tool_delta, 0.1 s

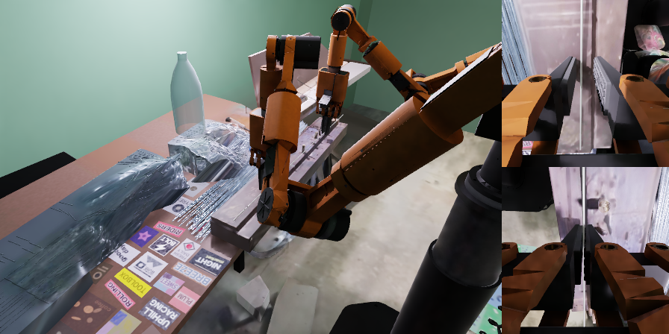R 243 473 928, 1 100 3, -82 -1 58, 2. L 41 477 632, 0 100 1, 84 1 -55, 18. Camera 550, 0 56 83, 100 0 0

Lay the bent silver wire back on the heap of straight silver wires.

R500501504500500500498 L500500504500500501499
